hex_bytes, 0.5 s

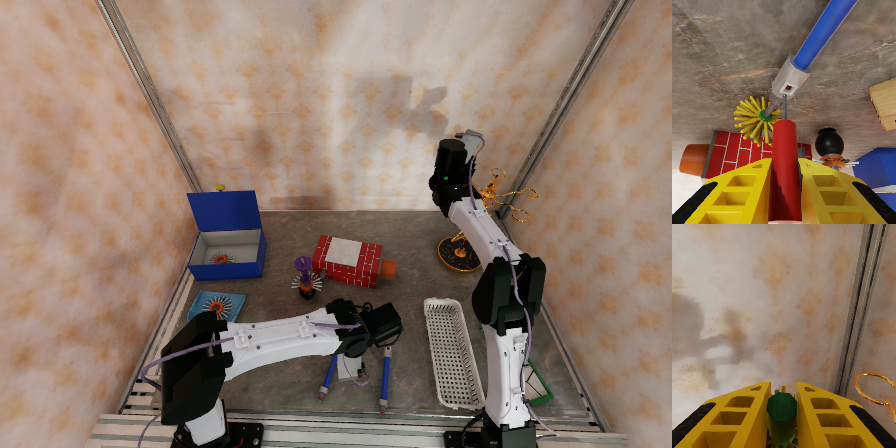R 362 468 714, 59 7 80, 80 6 -60, 16. L 11 705 306, -7 87 49, -99 -1 -14, 15. Camera 823, -1 72 69, 100 1 0

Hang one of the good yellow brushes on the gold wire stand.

7FA7FB7FB800800800FFF800800800800800800FFF
